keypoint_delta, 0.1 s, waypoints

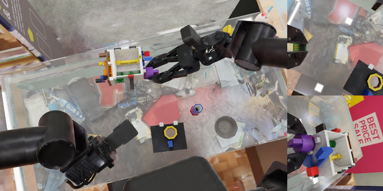R 25 911 263, -85 48 -22, -11 24 96, 39. L -110 903 23, 7 98 17, 61 9 -78, 15. Camera 961, 0 98 20, 100 0 0

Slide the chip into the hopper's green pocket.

R500500499495509538503491464 L502502506506486559521485531
